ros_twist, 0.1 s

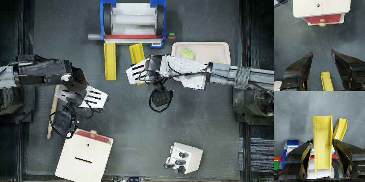R 97 -20 105, 8 26 -96, -32 92 23, 40. L -39 131 136, -47 -13 -87, 21 94 -25, 42. Camera -1 1 854, 3 -1 -100, 1 -100 1

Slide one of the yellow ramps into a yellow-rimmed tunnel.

right_twist: {linear: {x: -0.006, y: 0.032, z: 0.022}, angular: {x: 0.14, y: -0.10, z: 0.20}}
right_gripper: {position: 0.028}
left_twist: {linear: {x: 0.033, y: 0.000, z: 0.027}, angular: {x: -0.17, y: -0.12, z: 0.04}}
left_gripper: {position: 0.042}
